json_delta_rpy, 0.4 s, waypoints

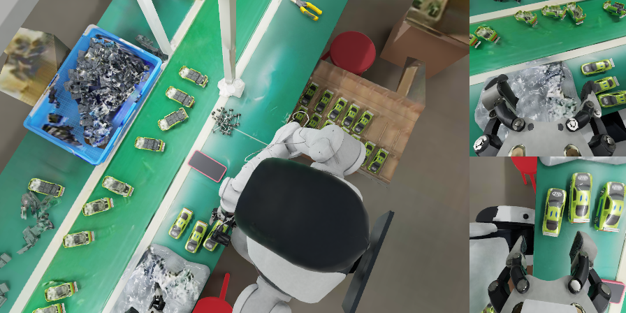R 191 128 110, -5 58 -81, 100 7 -2, 85. L 329 467 209, 77 -24 -59, -27 -96 3, 120. Camera 196 13 1253, 7 -14 -99, -89 -46 0

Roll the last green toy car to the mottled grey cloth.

{"right": {"position": {"x": 4.9, "y": -17.0, "z": 18.0}, "rotation": {"roll": -0.5, "pitch": -1.1, "yaw": 0.0}, "grip": 0.75}, "left": {"position": {"x": 0.7, "y": 0.8, "z": 0.2}}}
